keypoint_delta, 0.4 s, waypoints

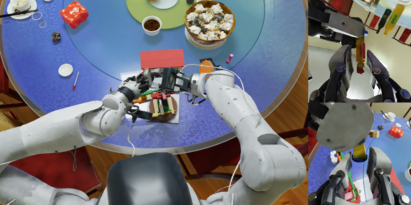R -16 786 394, -94 21 25, 19 -27 94, 26. L -35 753 389, 50 39 77, -84 44 33, 23. Camera 1139, -1 93 36, 100 1 0

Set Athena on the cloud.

R500500500498504487503496515 L499500501520490493482510508
